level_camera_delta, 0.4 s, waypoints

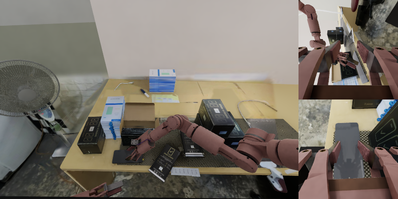R -116 668 333, -64 77 -1, -2 0 100, 44. L -129 611 166, 88 25 42, -23 97 -10, 40. Base. Camera 688, -1 65 76, 100 1 0

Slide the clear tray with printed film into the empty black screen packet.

R498503501500500500501 L500500500 B500500500
